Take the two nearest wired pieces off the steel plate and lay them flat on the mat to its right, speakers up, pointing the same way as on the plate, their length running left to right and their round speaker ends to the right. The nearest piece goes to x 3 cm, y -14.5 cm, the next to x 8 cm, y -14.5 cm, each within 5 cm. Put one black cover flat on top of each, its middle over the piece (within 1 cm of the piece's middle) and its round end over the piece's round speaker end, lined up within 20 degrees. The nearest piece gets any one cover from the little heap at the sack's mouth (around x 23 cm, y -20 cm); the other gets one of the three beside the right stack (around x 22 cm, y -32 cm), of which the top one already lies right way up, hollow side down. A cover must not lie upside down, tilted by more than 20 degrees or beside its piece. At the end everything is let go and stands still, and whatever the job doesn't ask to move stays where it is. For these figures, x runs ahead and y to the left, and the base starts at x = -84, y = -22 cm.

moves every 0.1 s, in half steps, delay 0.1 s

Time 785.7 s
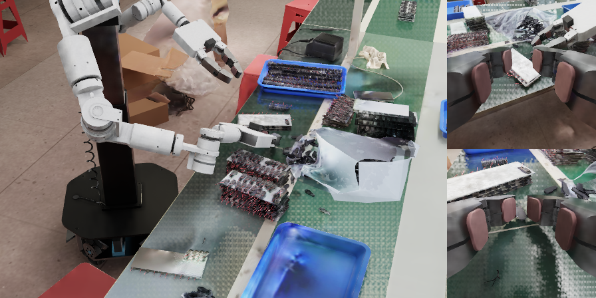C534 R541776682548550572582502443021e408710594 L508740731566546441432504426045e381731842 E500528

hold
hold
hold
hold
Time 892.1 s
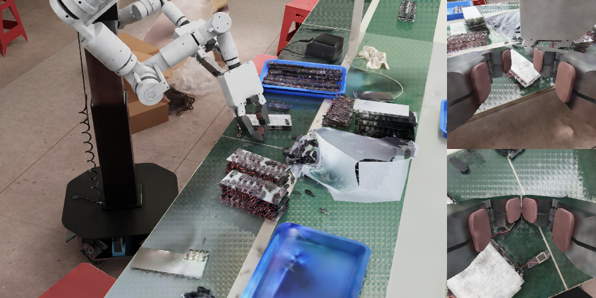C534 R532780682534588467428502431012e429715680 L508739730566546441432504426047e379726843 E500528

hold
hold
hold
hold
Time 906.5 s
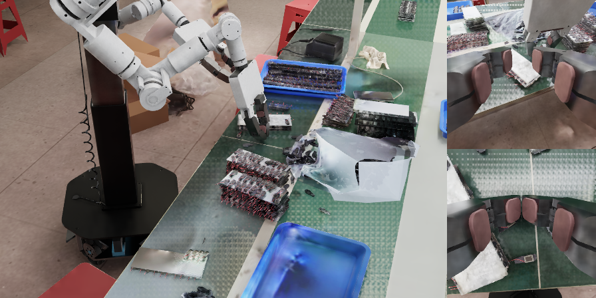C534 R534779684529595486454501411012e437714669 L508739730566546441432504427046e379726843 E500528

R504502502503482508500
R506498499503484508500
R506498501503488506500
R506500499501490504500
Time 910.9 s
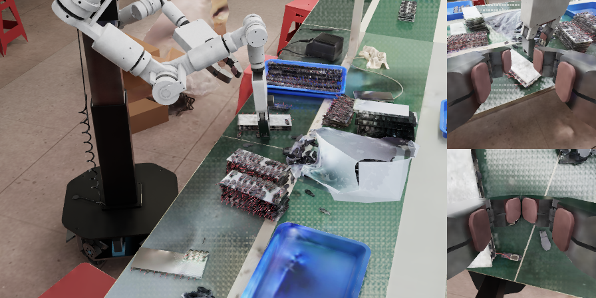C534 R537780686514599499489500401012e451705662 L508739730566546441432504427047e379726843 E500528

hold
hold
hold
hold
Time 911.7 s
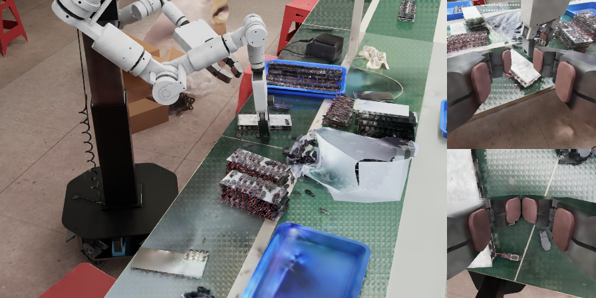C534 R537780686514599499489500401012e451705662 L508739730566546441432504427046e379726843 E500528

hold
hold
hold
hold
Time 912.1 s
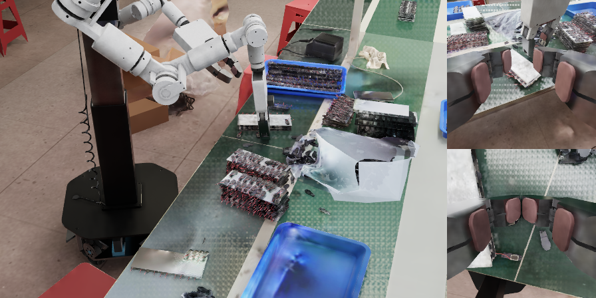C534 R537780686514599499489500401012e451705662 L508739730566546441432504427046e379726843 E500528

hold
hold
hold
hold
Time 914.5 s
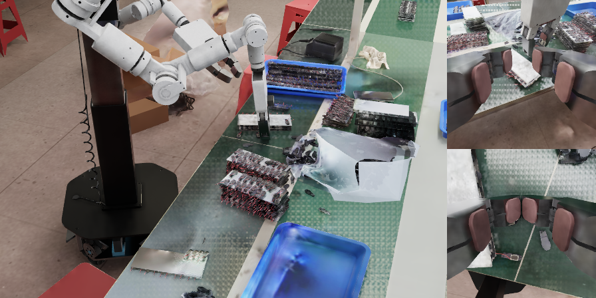C534 R537780686514599499489500401012e451705662 L508739730566546441432504427045e379726843 E500528

hold
hold
hold
hold
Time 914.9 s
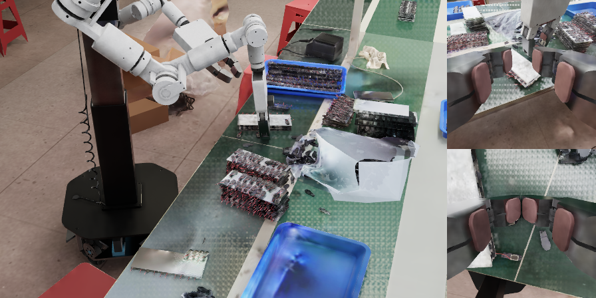C534 R537780686514599499489500401012e451705662 L508739730566546441432504427045e379726843 E500528

hold
hold
hold
hold
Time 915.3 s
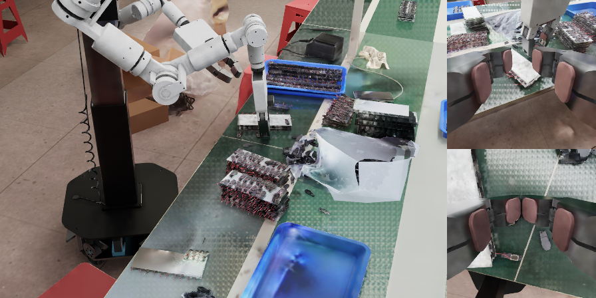C534 R537780686514599499489500401012e451705662 L508739730566546441432504427044e379726843 E500528

hold
hold
hold
hold
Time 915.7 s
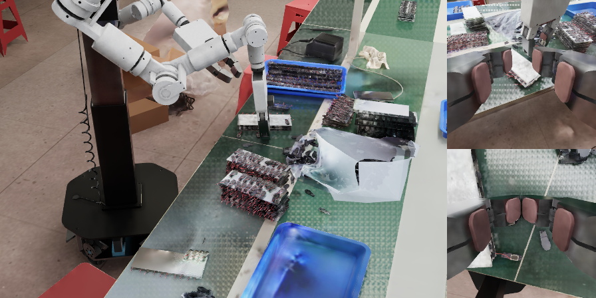C534 R537780686514599499489500401012e451705662 L508739730566546441432504427046e379726843 E500528

hold
hold
hold
hold
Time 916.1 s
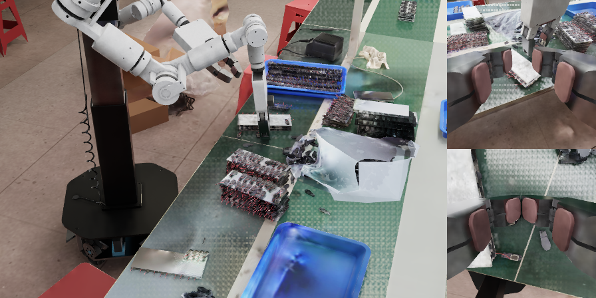C534 R537780686514599499489500401012e451705662 L508739730566546441432504427046e379726843 E500528

hold
hold
hold
hold
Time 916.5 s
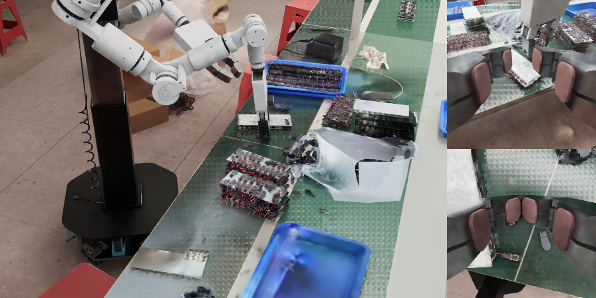C534 R537780686514599499489500401012e451705662 L508739730566546441432504427046e379726843 E500528

hold
hold
hold
hold
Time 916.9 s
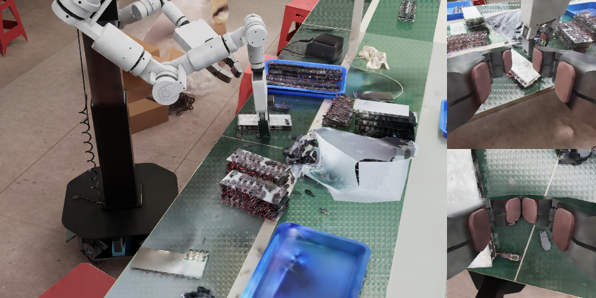C534 R537780686514599499489500401012e451705662 L508739730566546441432504427047e379726843 E500528

hold
hold
hold
hold
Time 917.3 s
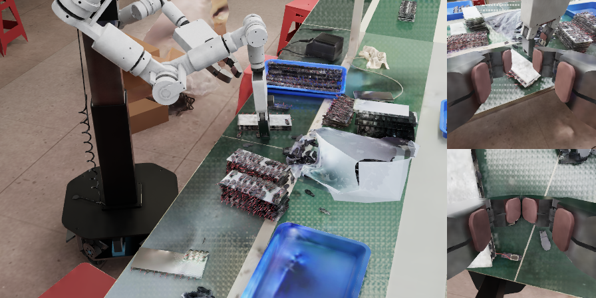C534 R537780686514599499489500401012e451705662 L508739730566546441432504427047e379726843 E500528

hold
hold
hold
hold
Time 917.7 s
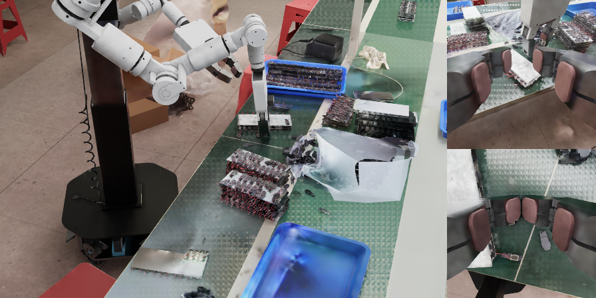C534 R537780686514599499489500401012e451705662 L508739730566546441432504427047e379726843 E500528

hold
hold
hold
hold
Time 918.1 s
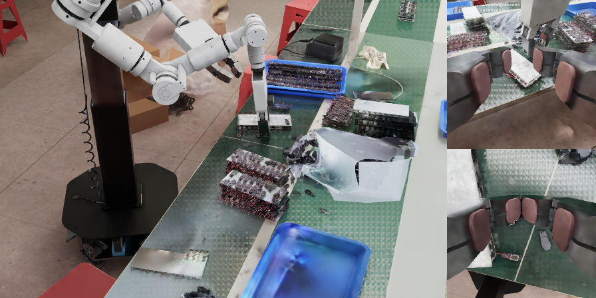C534 R537780686514599499489500401012e451705662 L508739730566546441432504427048e379726843 E500528

hold
hold
hold
hold
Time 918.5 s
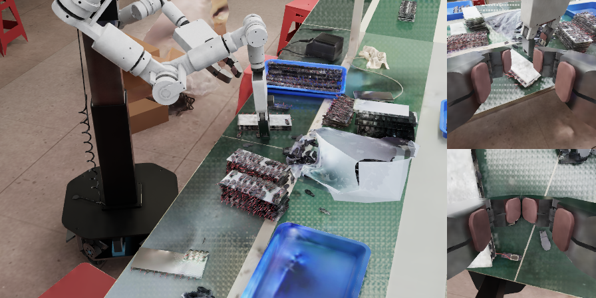C534 R537780686514599499489500401012e451705662 L508739730566546441432504427048e379726843 E500528

hold
hold
hold
hold
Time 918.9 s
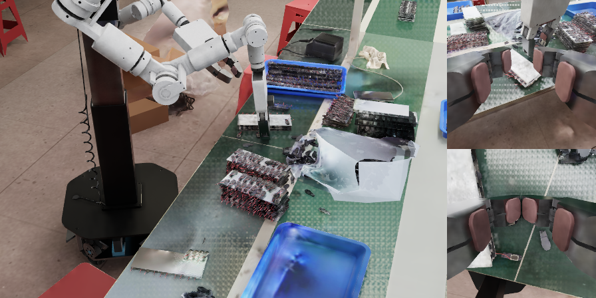C534 R537780686514599499489500401012e451705662 L508739730566546441432504427048e379726843 E500528

hold
hold
hold
hold
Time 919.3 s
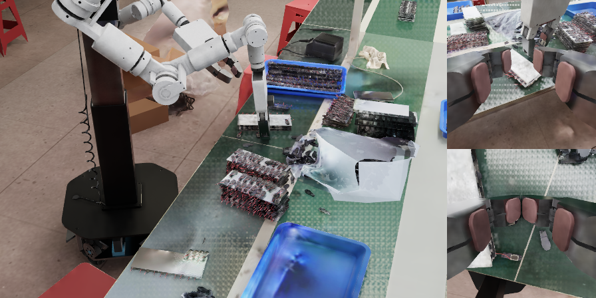C534 R537780686514599499489500401012e451705662 L508739730566546441432504427048e379726843 E500528

hold
hold
R496504498500510502500
R494508497500520502500
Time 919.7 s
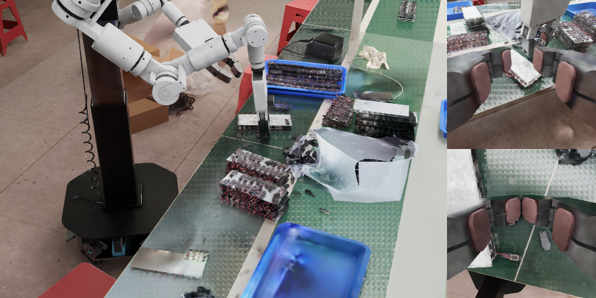C534 R537781685513599499487500401012e451705662 L508739730566546441432504427047e379726843 E500528

R492506497500516502500
R490502501500508500500
R490500499500506500500
R490500499500506500500
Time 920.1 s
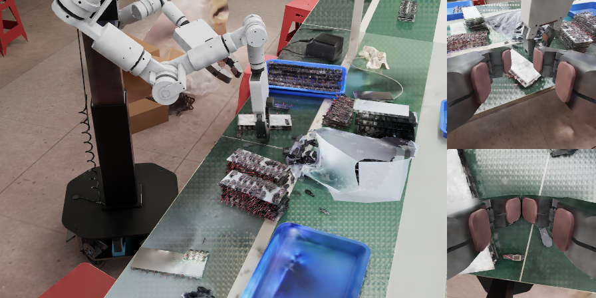C534 R535781684513599497478500403012e451706663 L508739730566546441432504427047e379726843 E500528

R492500499500508500500
R492500499500508500500
R492500499
R496500499500502500500
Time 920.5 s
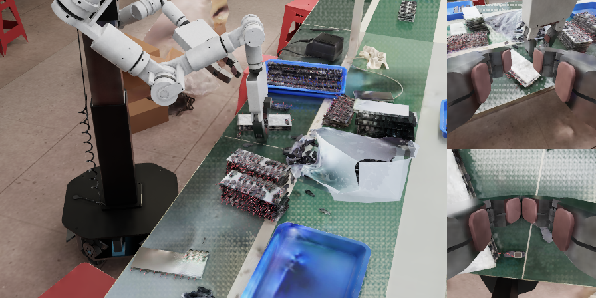C534 R534781684513599496473500404012e450706664 L508739730566546441432504427047e379726843 E500528

R496500499500504500500
R494500499500506500500
R494500501
R494500499500504500500
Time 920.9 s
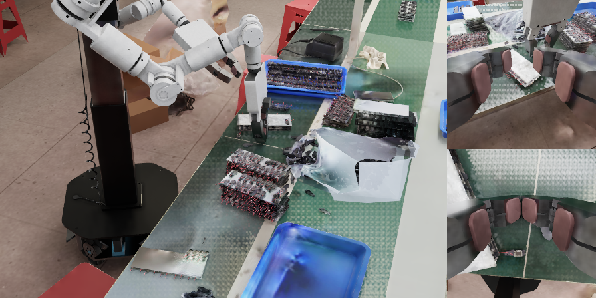C534 R533781683513599496470500405012e449707664 L508739730566546441432504427046e379726843 E500528

R496500499
R496500499500504500500
R496498499
R496498501500504500500
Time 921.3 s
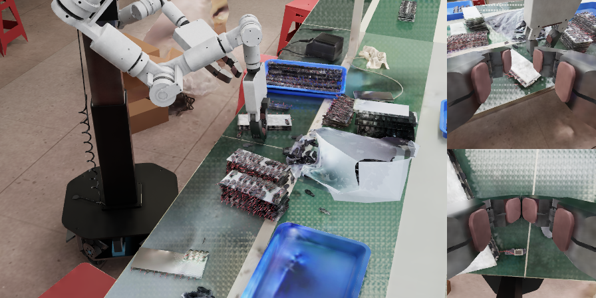C534 R532781683512599496467500405012e448707664 L508739730566546441432504427047e379726843 E500528

R496500499
R494500499500502500500
R494500499500504500500
R496500499
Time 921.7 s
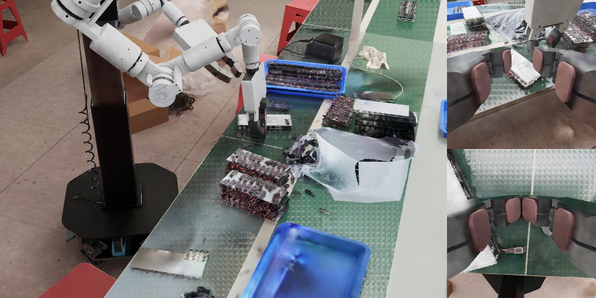C534 R531781683512599495465500406012e448708665 L508739730566546441432504427046e379726843 E500528

R496500501500502500500
hold
hold
hold
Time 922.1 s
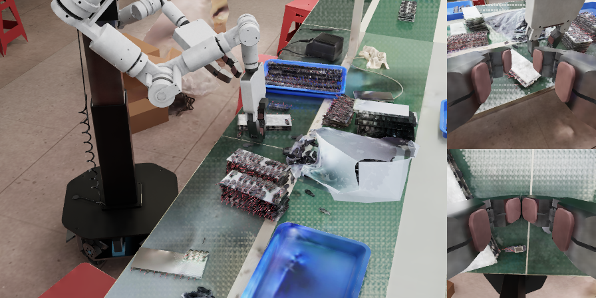C534 R530781683512599495464500407012e447708665 L508739730566546441432504427046e379726843 E500528

hold
hold
hold
hold
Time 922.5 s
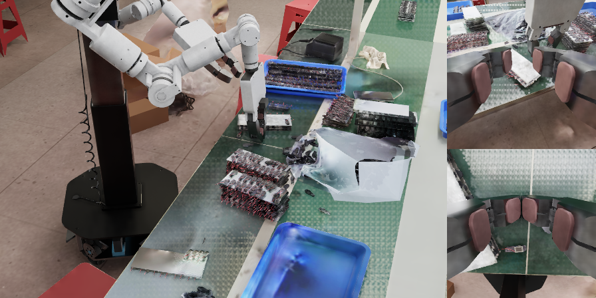C534 R530781683512599495464500407012e447708665 L508739730566546441432504427045e379726843 E500528

hold
hold
hold
hold
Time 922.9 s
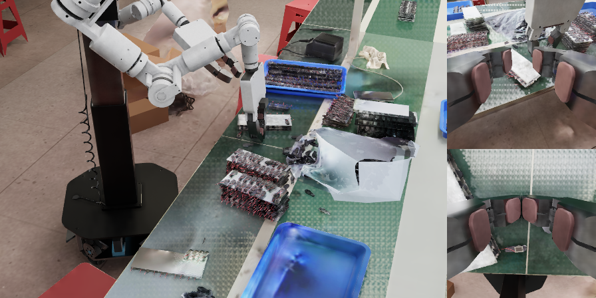C534 R530781683512599495464500407012e447708665 L508739730566546441432504427046e379726843 E500528

hold
hold
hold
hold
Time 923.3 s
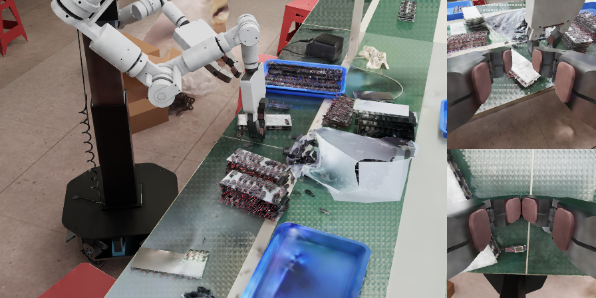C534 R530781683512599495464500407012e447708665 L508739730566546441432504427045e379726843 E500528

hold
hold
hold
hold
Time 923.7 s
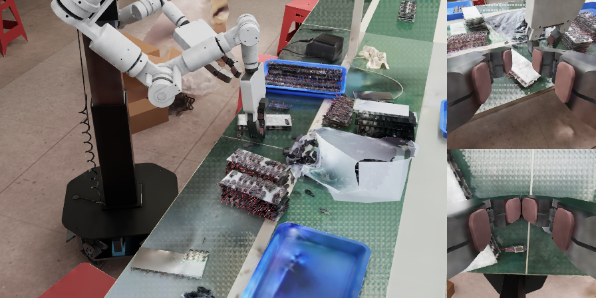C534 R530781683512599495464500407012e447708665 L508739730566546441432504427045e379726843 E500528

hold
hold
hold
hold
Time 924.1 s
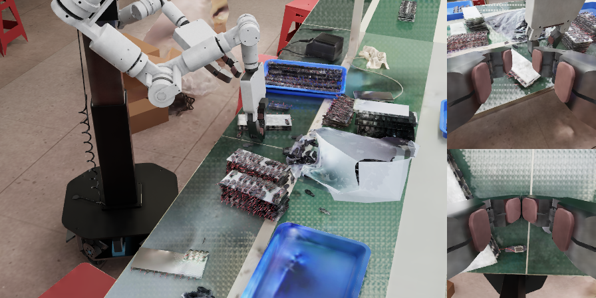C534 R530781683512599495464500407012e447708665 L508739730566546441432504427044e379726843 E500528

hold
hold
hold
hold
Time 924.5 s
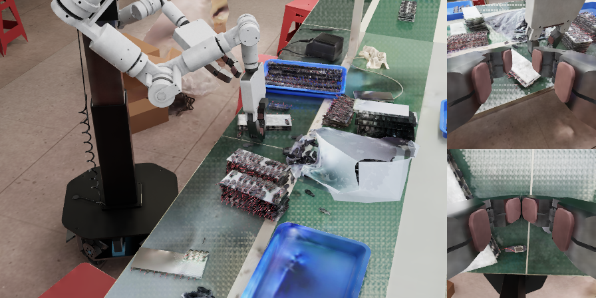C534 R530781683512599495464500407012e447708665 L508739730566546441432504427046e379726843 E500528

hold
hold
hold
hold
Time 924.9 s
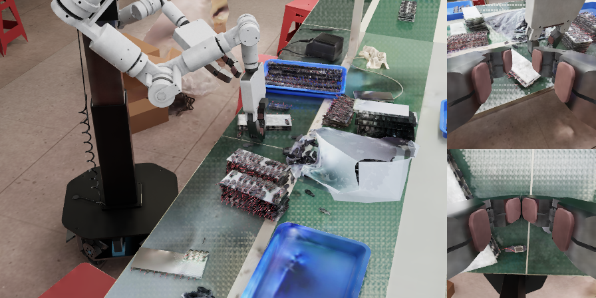C534 R530781683512599495464500407012e447708665 L508739730566546441432504427046e379726843 E500528

hold
hold
hold
hold
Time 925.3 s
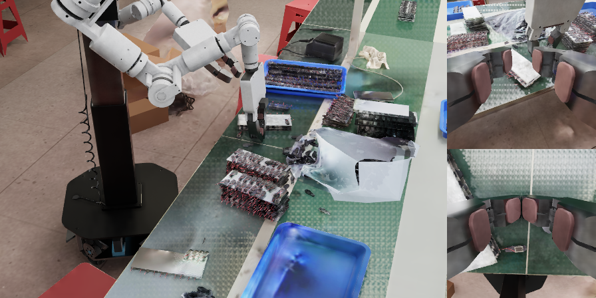C534 R530781683512599495464500407012e447708665 L508739730566546441432504427046e379726843 E500528

hold
hold
hold
hold
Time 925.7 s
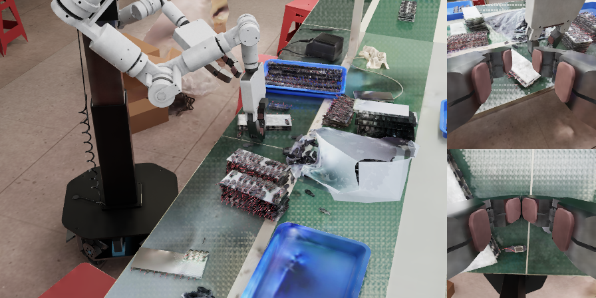C534 R530781683512599495464500407012e447708665 L508739730566546441432504427046e379726843 E500528

hold
hold
hold
hold
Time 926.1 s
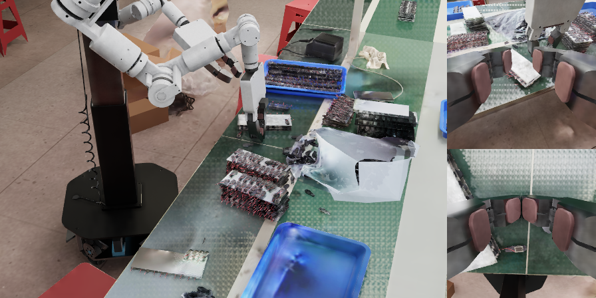C534 R530781683512599495464500407012e447708665 L508739730566546441432504427047e379726843 E500528

hold
hold
hold
hold
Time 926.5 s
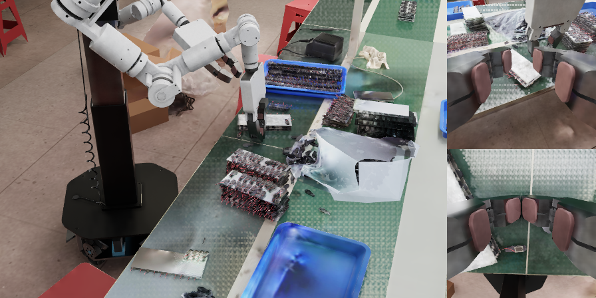C534 R530781683512599495464500407012e447708665 L508739730566546441432504427047e379726843 E500528

hold
hold
hold
hold
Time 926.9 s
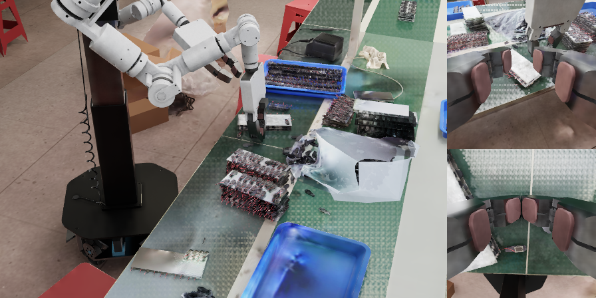C534 R530781683512599495464500407012e447708665 L508739730566546441432504427047e379726843 E500528

hold
hold
hold
hold
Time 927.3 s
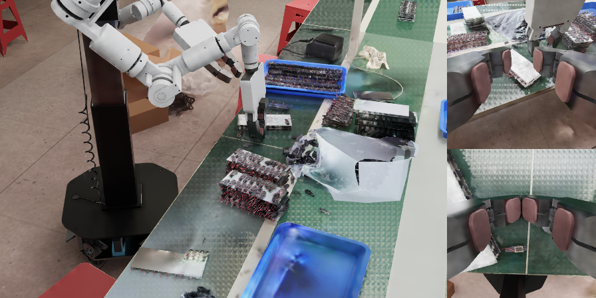C534 R530781683512599495464500407012e447708665 L508739730566546441432504427048e379726843 E500528

hold
hold
hold
hold
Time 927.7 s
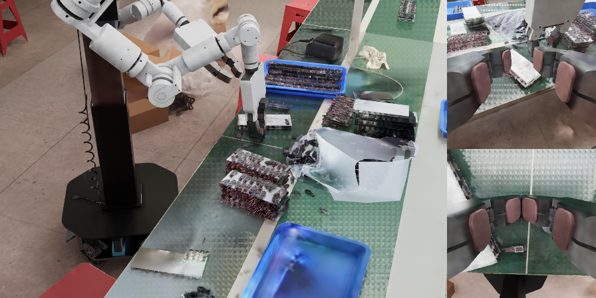C534 R530781683512599495464500407012e447708665 L508739730566546441432504427048e379726843 E500528

hold
hold
hold
hold
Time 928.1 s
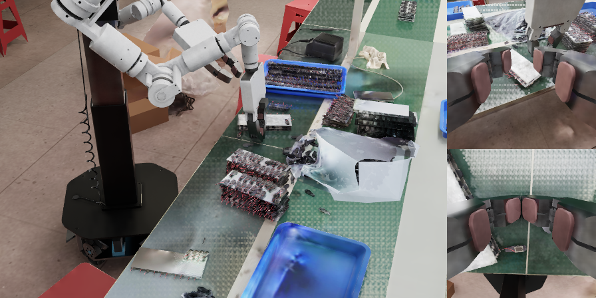C534 R530781683512599495464500407012e447708665 L508739730566546441432504427048e379726843 E500528

hold
hold
hold
hold
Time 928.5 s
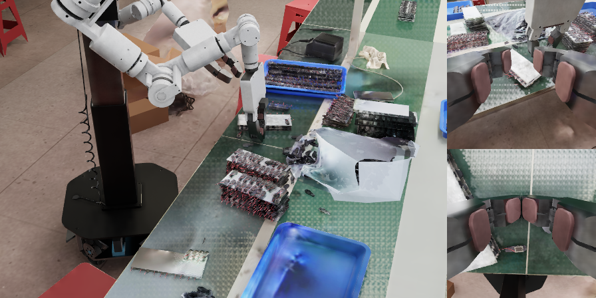C534 R530781683512599495464500407012e447708665 L508739730566546441432504427048e379726843 E500528

hold
hold
hold
hold
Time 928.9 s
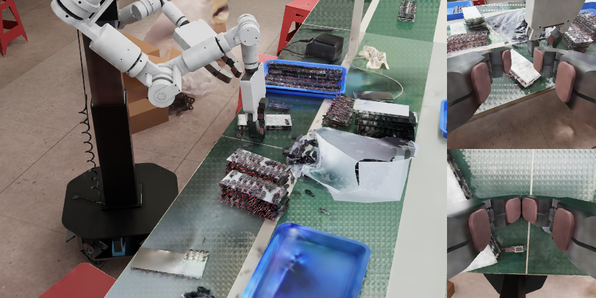C534 R530781683512599495464500407012e447708665 L508739730566546441432504427048e379726843 E500528

hold
hold
hold
hold
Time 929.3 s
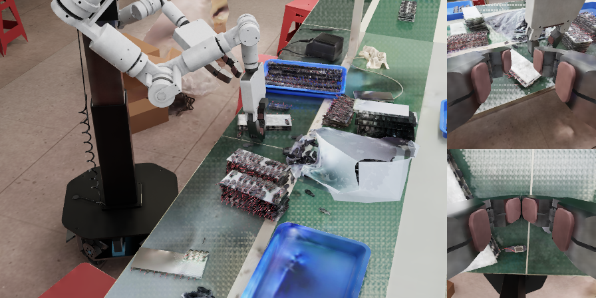C534 R530781683512599495464500407012e447708665 L508739730566546441432504427047e379726843 E500528

hold
hold
hold
hold
